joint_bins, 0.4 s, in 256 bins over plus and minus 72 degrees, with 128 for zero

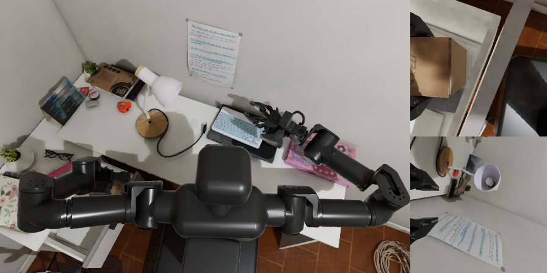R joints -32 -91 42 -137 -65 -11 8, 402 -122 252, 53 85 0, 79 -50 35, 42. L joints -23 122 -75 -131 8 10 -36, 158 498 -105, -1 -1 -100, -100 -1 1, 81. Camera -164 47 1064, 47 1 -88, 3 -100 1

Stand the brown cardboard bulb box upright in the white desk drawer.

128 128 128 128 128 128 128 104 130 122 127 131 126 131 130 184
